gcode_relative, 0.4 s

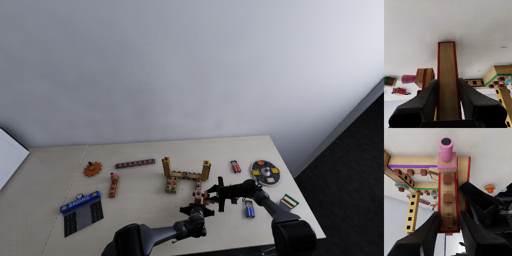R 278 -107 146, 12 78 -62, -99 12 -4, 31. L 248 -52 83, 59 -9 -80, 13 99 -1, 31. Camera -40 7 971, 69 -4 -72, -3 -100 2

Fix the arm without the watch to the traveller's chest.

T1 G91 G1 X0.2 Y4.8 Z-0.2 A0.0 B0.0 C0.0 S18.1
T2 G91 G1 X0.0 Y0.0 Z0.0 A0.0 B0.1 C-0.2 S18.2
